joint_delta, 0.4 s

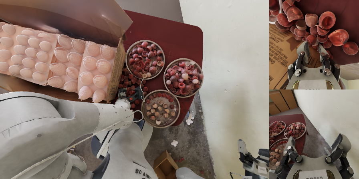R joints -80 -58 121 -130 -35 -8 79, 456 -350 297, 92 25 -29, 25 -97 -2, 126. L joints 143 73 -114 -131 -30 38 -26, 316 245 36, 28 27 -92, -67 -63 -39, 30. Camera 389 200 704, -3 -2 -100, 53 -85 0

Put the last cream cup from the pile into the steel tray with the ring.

L519504506512506498509501
